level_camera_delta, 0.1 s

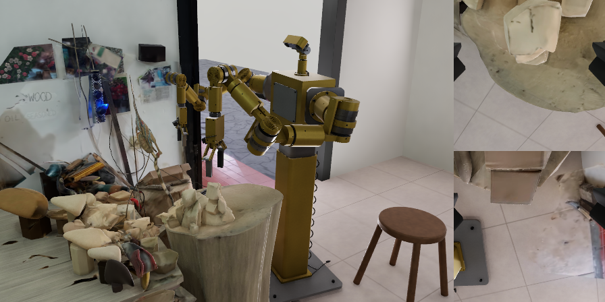R -260 755 2179, -2 100 -2, -36 1 93, 91. L -46 607 1412, -1 100 -3, 38 3 92, 91. Camera 841, 0 34 94, 100 0 0

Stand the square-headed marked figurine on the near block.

R500500500 L497506501500499501500
